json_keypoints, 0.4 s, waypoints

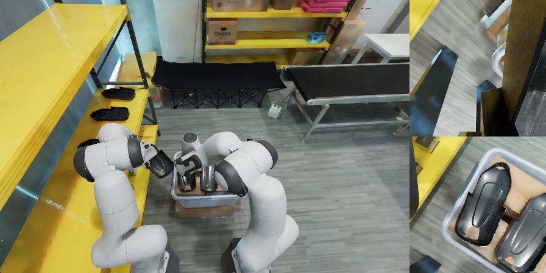R 482 61 157, 11 7 -99, 55 -84 0, 43. L 477 327 112, -38 -39 -84, 71 -70 0, 4. Camera -124 2 1157, 63 -3 -78, -3 -100 2
{"right": {"points": [468.8, 53.1, 275.5, 465.1, 87.5, 156.4, 499.2, 35.1, 156.6]}, "left": {"points": [522.7, 373.6, 212.4, 485.3, 319.1, 111.6, 468.4, 335.8, 111.7]}}

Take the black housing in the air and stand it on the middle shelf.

{"right": {"points": [467.2, -24.4, 247.2, 467.7, 11.0, 128.4, 491.6, -46.6, 127.7]}, "left": {"points": [551.5, 518.4, 224.0, 524.6, 458.9, 122.8, 507.8, 469.8, 122.8]}}
